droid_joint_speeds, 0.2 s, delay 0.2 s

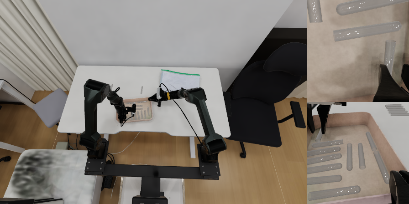R joints 17 162 -97 -85 -65 29, 392 35 54, -2 94 -35, 100 1 -1, 4. L joints -19 125 -45 -9 16 77, 241 214 28, -11 -3 -99, -99 -7 11, 20. Camera -187 -24 1106, 47 3 -88, 4 -100 -1

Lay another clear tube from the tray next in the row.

[0.00, 0.00, 0.00, 0.00, 0.00, 0.00, 0.97, 0.01, 0.02, -0.01, -0.04, 0.00, 0.05, 0.83]
